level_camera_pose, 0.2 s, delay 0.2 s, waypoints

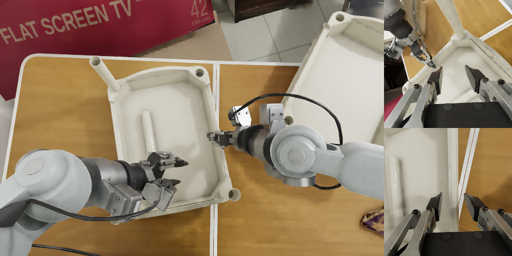R 70 779 136, -39 89 23, 92 36 17, 44. L -22 656 32, 54 83 12, -37 37 -85, 41. Camera 841, 0 98 20, 100 0 0
R517695284461589523592536517044 L494664258554583512463537415041

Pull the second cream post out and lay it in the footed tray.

R519695270458590514590539516045 L504657248576561523512522403042
